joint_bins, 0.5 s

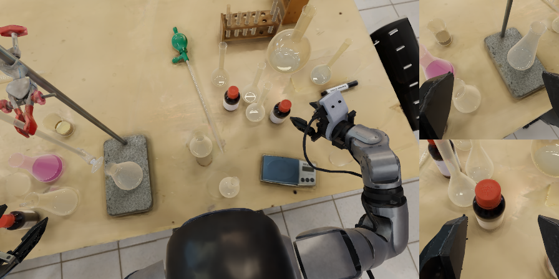R joints 0 -55 -29 -21 41 55 36, 288 -266 112, 73 35 -58, 42 -91 -1, 62. L joints 54 67 93 -6 -44 46 -81, 157 353 230, 71 -37 -60, -45 -89 2, 80. Camera 103 17 691, 27 -5 -96, -20 -98 0

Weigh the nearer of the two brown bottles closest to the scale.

122 129 135 125 128 130 124 200 128 128 128 128 128 128 128 255
